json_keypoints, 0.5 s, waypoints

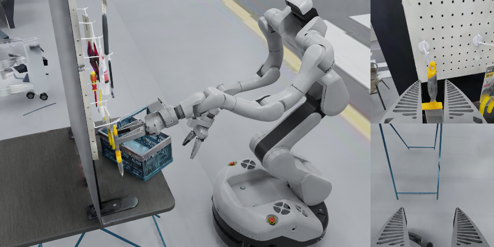R 441 -229 -170, 51 1 -86, -2 -100 -2, 119. L 886 189 330, 94 -13 -31, -16 -98 -8, 53. Base. Camera 1115 1549 1315, -29 -77 -56, -94 35 0
{"right": {"points": [380.2, -230.0, -66.0, 441.9, -159.8, -168.5, 439.8, -298.9, -170.7]}, "left": {"points": [773.0, 204.5, 366.8, 880.3, 153.3, 326.9, 891.8, 225.2, 332.5]}, "base": [0.0, 0.0, 0.000]}

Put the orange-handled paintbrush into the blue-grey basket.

{"right": {"points": [379.8, -230.0, -66.3, 441.6, -159.8, -168.7, 439.5, -298.8, -170.9]}, "left": {"points": [777.7, 204.5, 367.3, 884.7, 151.9, 327.2, 896.8, 226.2, 333.0]}, "base": [-0.3, 0.1, 0.000]}
